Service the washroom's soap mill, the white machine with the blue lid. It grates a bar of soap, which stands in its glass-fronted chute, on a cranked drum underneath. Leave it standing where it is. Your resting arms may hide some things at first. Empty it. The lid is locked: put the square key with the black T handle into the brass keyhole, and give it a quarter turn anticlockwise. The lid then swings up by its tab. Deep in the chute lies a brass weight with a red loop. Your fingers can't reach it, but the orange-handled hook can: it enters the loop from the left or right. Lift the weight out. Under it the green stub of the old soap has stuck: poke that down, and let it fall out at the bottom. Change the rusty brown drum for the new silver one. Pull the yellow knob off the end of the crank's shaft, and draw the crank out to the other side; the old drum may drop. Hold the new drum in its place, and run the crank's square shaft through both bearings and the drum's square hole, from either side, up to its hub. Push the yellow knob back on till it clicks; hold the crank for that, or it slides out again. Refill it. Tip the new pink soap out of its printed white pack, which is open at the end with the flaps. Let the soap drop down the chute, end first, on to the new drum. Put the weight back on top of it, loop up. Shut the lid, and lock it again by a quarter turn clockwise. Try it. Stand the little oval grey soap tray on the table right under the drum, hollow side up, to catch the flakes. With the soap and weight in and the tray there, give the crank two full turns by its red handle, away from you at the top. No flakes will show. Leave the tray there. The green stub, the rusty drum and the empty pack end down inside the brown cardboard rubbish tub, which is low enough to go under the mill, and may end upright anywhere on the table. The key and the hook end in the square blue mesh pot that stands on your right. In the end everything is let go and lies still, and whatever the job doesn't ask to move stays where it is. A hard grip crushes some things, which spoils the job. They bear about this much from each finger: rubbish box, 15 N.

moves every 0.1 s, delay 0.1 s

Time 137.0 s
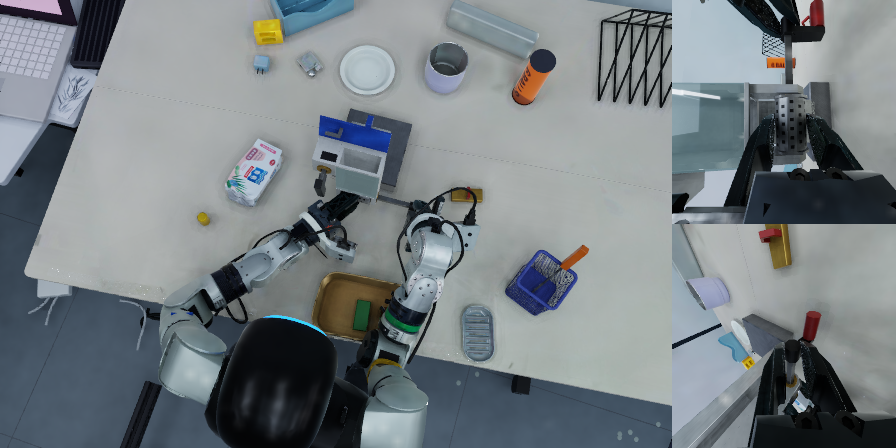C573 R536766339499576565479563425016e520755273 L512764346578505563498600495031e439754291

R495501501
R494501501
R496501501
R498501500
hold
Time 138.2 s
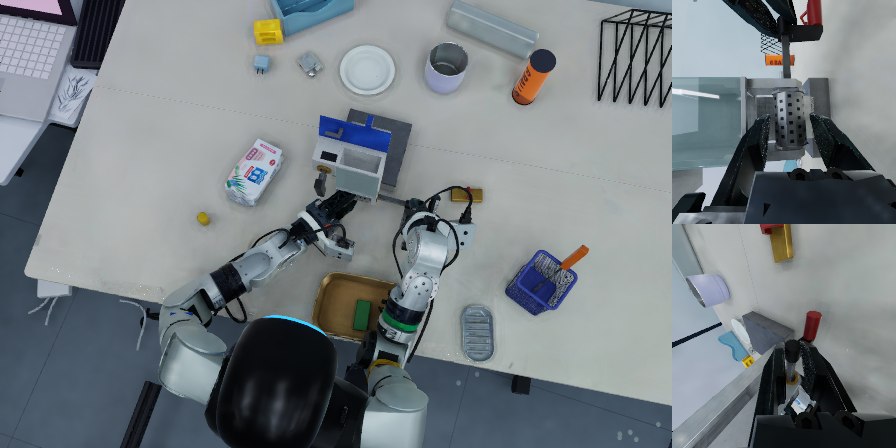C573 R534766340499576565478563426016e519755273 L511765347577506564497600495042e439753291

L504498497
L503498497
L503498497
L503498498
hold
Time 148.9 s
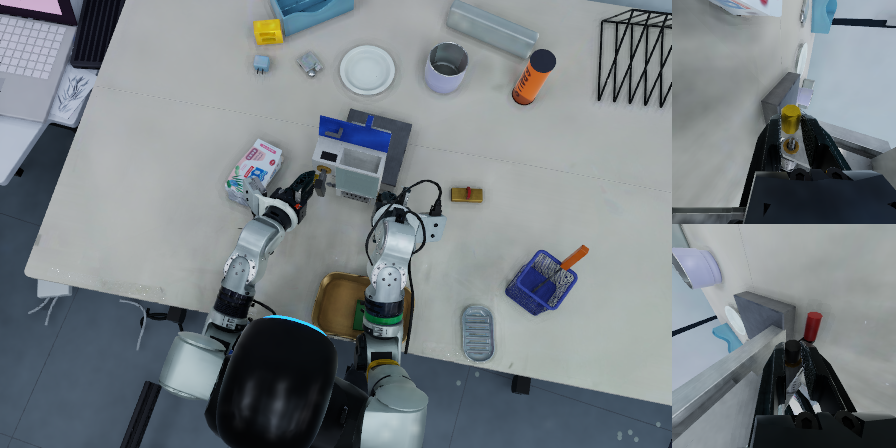C573 R523766343500576565479563425016e518754273 L490767354549540578510409540019e451761277

L508496496501503501490
L506497498e508500498
L503498499e508500498
L502499499
L502500500
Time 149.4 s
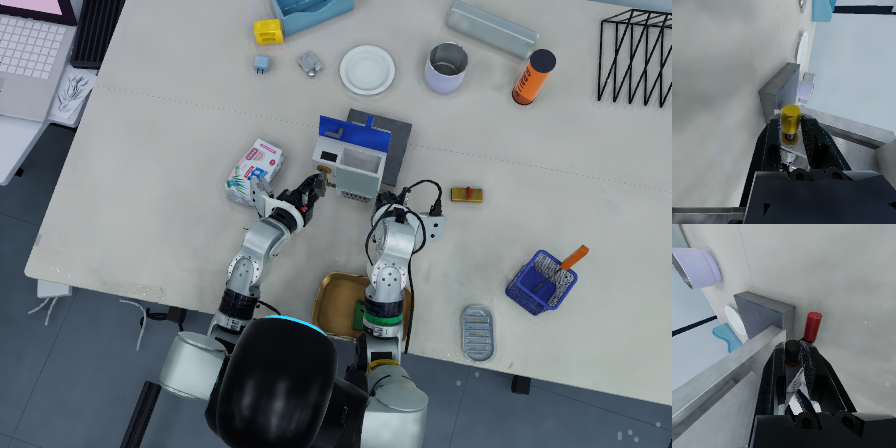C573 R523766343500576565479563425016e518754273 L493766353551540576512409540019e453761277

L505500499
L506500498
L507500498
Re499500500 L505500499e504500499
L506500498
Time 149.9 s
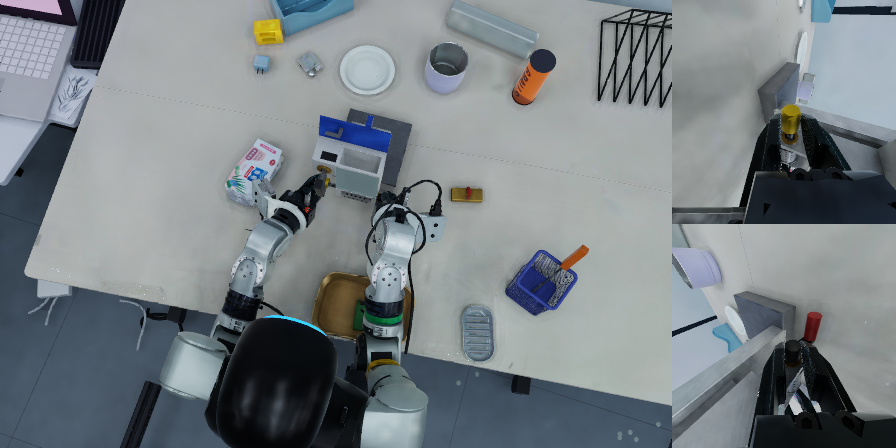C573 R523766343500576565479563425016e518754273 L494766353550540577512409539019e454761276

L504501499
L503500499
L502500499
L502500499
L503500499
L502501499
L502501499
L502500499
L502500499
L502501499
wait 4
R499500500 L504501499
Re499500500 L504501499e499500501
R498500500 L506501498
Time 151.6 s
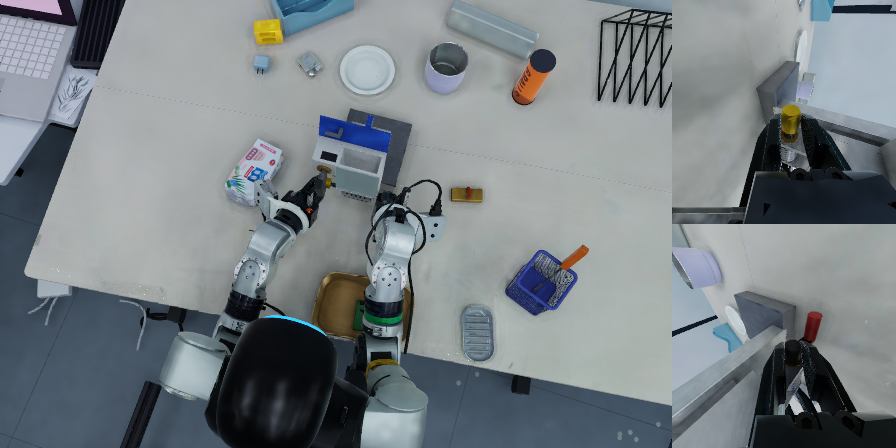C573 R522766343500576565478563425016e517754273 L495766352550540577512409539019e455761276

R497500500 L508501497
R497500500e499500500 L508501498e502500501
R498500500e502500500 L507500497e501500501
R497500501 L510500496
R497500501e501500500 L509500497e501500502
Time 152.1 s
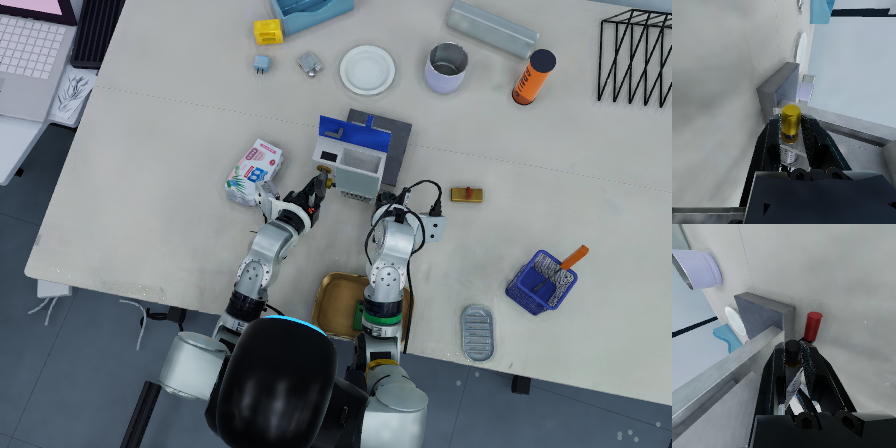C573 R523766343500577564478563425016e517754273 L495766352549540578512409539019e455761276

R495500501 L510501497
R494500502 L512501496
R495500502e499499501 L512500496e503499501
R494500502 L514500495499503500490
R493500502 L517500494499504500490
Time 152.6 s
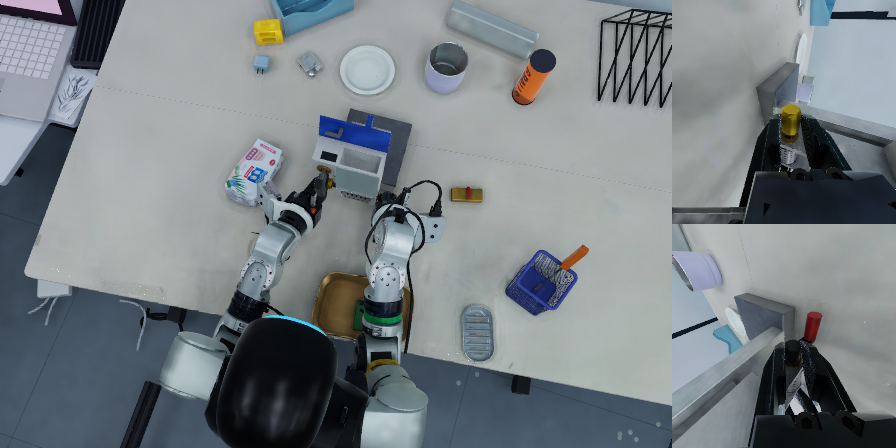C573 R523766343501577564478563425016e518754274 L495766352547540579511409539019e455761276

R493500502e499499501 L516500494499505500490e503499502
R493500502 L518500493500505499490
R493500502 L518500493500505499490
R493500502 L516500494499504499490
R493500501 L515500494499505499490
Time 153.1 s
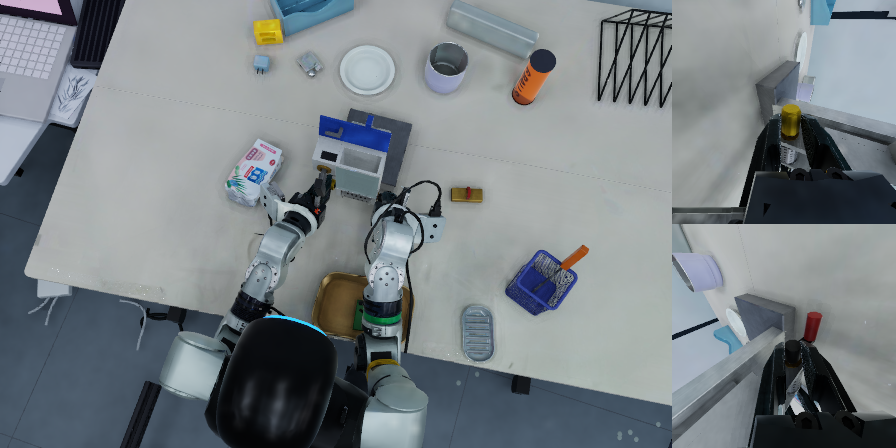C573 R523766343502577564477563426016e518754274 L497766352546540579511409540019e456761276

R495500501 L515500494499506499490
R497499500 L515500494500506499490
R498499500 L512500495500506499490
R500500500 L509500495500506499490
R500500500 L508500496499505499490
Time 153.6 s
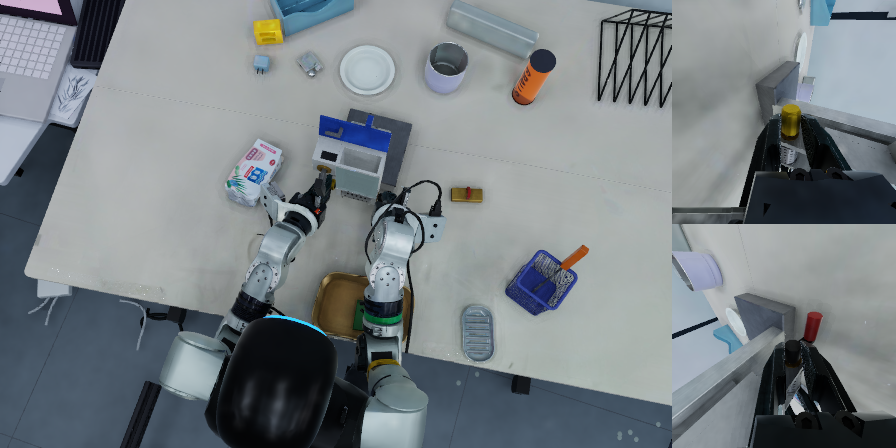C573 R523766343501577564478563426016e518754274 L497766352546540579511409539019e456761276

L505500497499505499490
L502500498499504499490
L501500498499504499490
L501500498
L502500498
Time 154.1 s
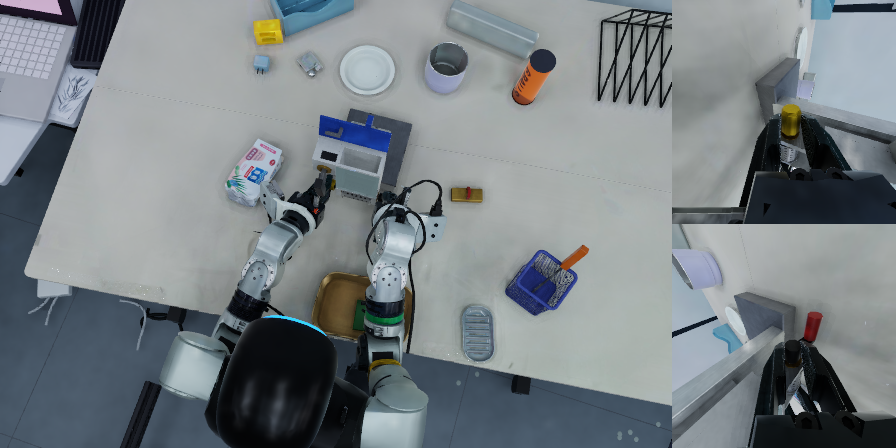C573 R523766343500576564478563425016e518754273 L497766352549540577512409539019e455761277

L502500498
L502500498
L502500498
L502500498
L502500498
L502500498
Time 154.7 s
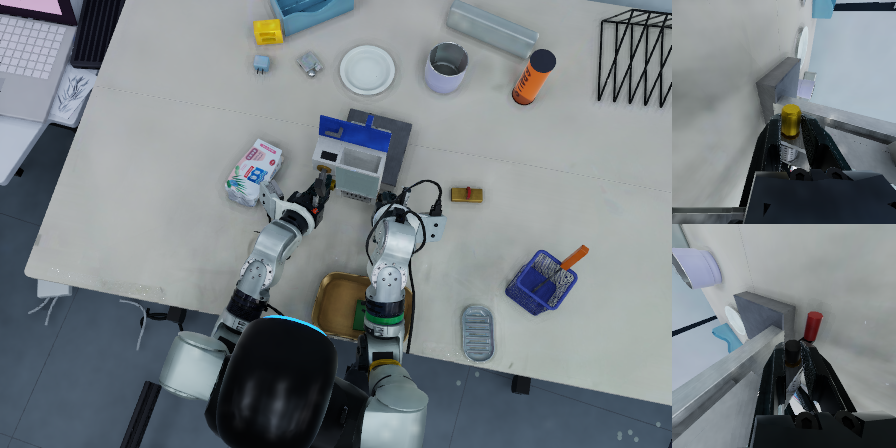C573 R523766343500576564479563425016e518754273 L497766352550540577512409540019e454761277

L502499499
L502500499
L502500499
L502499499
L502500499
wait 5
R499499500 L504500499500500501490
R497499501 L507500498499500501490
R496499501 L509500497498499502490
R496499501e497499501 L508500497e505499501
R494500501 L510500497
R493500501e497499501 L510500497e501499502
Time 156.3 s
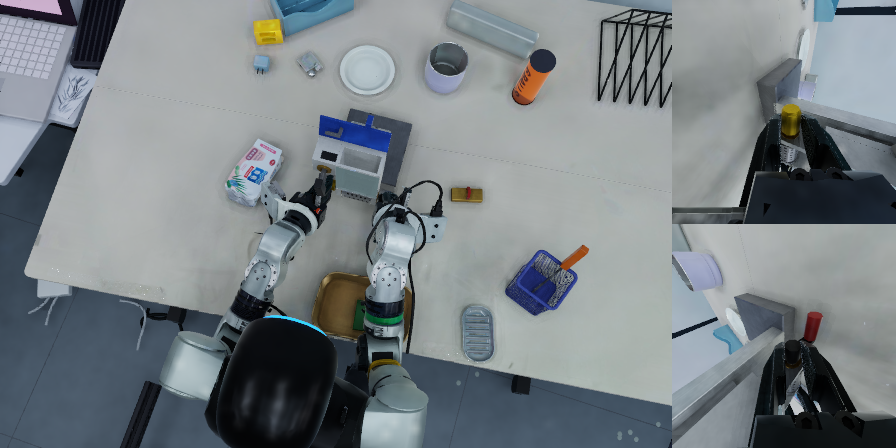C573 R523766343501577564478563425016e518754273 L497766352547542577512410541019e456761277

R493500501e501499501 L509500497e501499502
R491500502 L511501496499502501490
R490500502 L514501495498502501490
R490500502e497499502 L513501496498503501490e504499503
R489499503 L516501495498503501490
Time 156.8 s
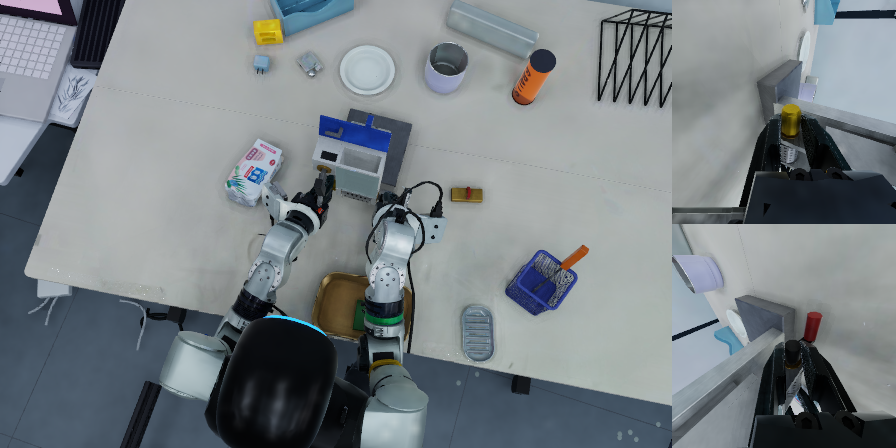C573 R523766343502577564477563426016e519754273 L498766352545543578512410543019e456761277

R489499503e496499502 L516501495498504500490e502499504
R487499503 L517501494498504501490
R487499503 L517501494498505500490
R488499502 L517501494499505500490
R488499502500497501500 L517501494499505500490
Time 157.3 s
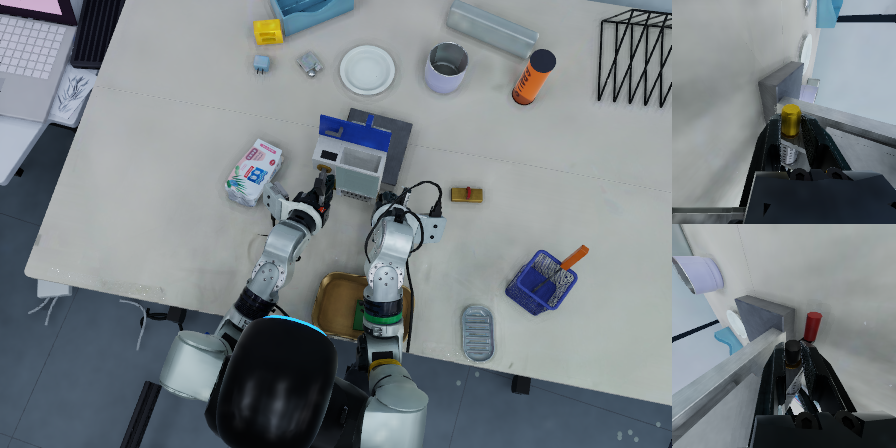C573 R523766343503577564476563426016e518754274 L498766352543545578512411544019e456761278

R488499502500497501500 L517501494499506500490
R490499501500497501500 L513501495499506500490
R492499501500497501500 L510501496500506500490
R494499501500497501500 L507501497499506499490
R495499500500497501500 L505501497499505499490
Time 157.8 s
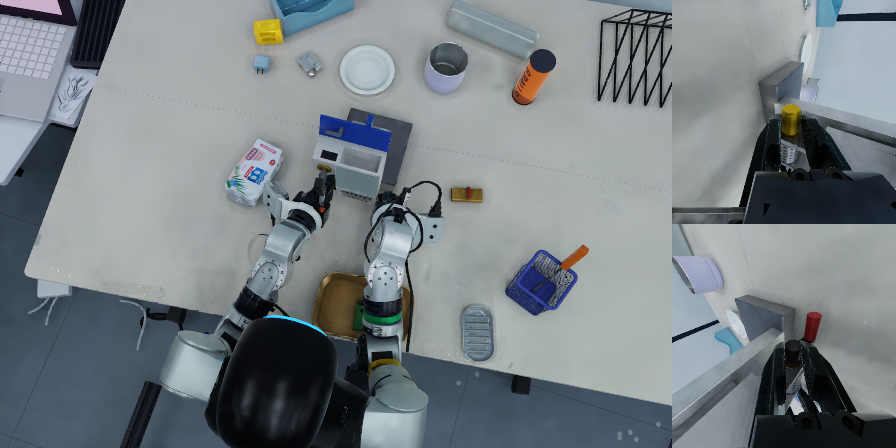C573 R523766343503577564476563426016e518754274 L498766352543545578513411544019e456761279

R497499500500497500500 L502501498499504499490
R499499499 L499501499
L498501499
hold
Le504500498
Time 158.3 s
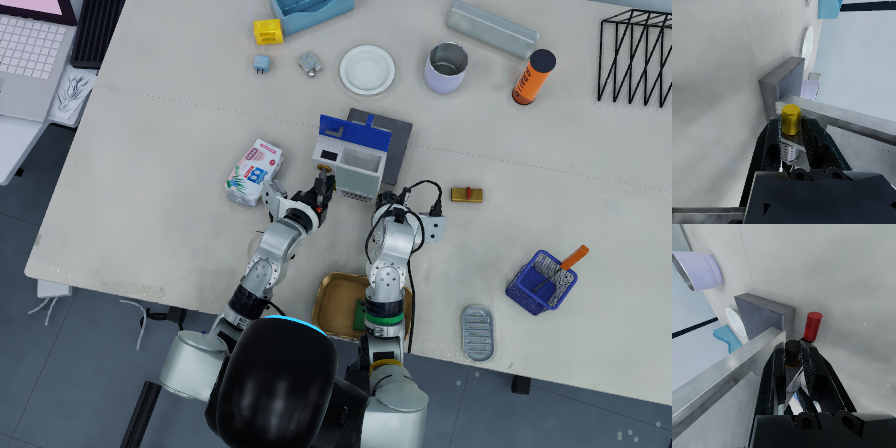C573 R523766343501577564478563425016e519754273 L498766352547545576515411544019e454761279

Le505500498
hold
hold
hold
hold
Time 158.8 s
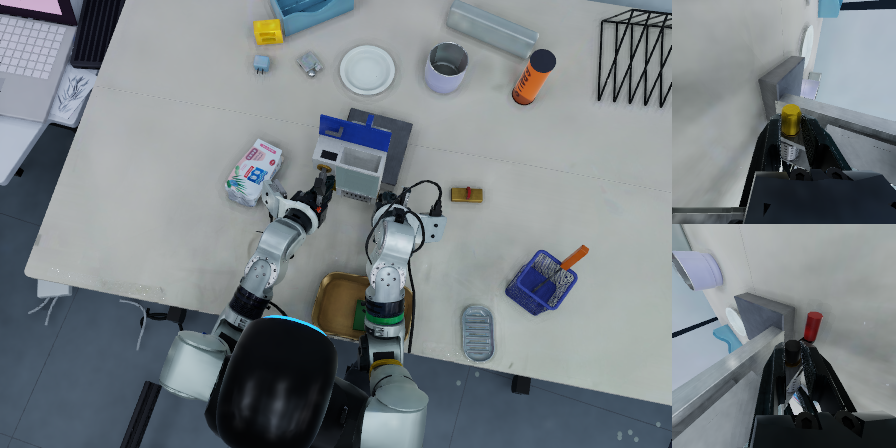C573 R523766343501577564478563425016e519754273 L498766352548545575515411544019e455761279

hold
R500500500500499501514 L499501501500499500516
R500500500500499501514 L499501501500499500516
R502501500500501500509 L495500504500497500510
R504501500 L495499504
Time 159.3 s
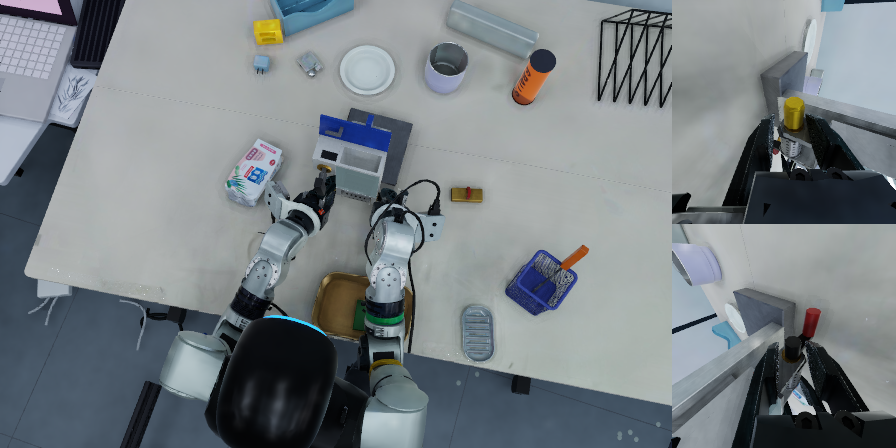C573 R522766343499576565479563425028e519754273 L499767351549546574516412544033e455761278

R504501500 L495499504
R503502500 L496499503
R503501500 L497499502
R503502499 L498499502
R502502499
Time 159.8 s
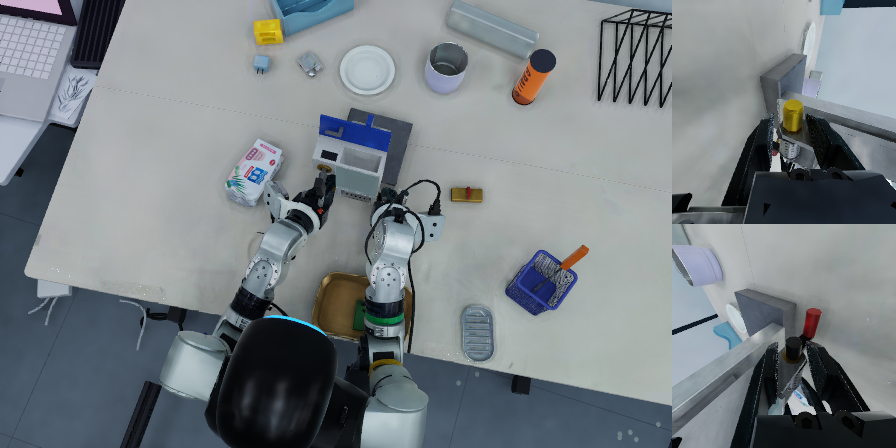C573 R522766343499576565479563426029e519755273 L499766351548546575515412544033e455761278

R502501499
R502501499
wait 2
R505493491502500499500 L491501497
R510485482505500498500 L482501495
R516482479508495493540 L474497491
R519483480510491488540 L472494490
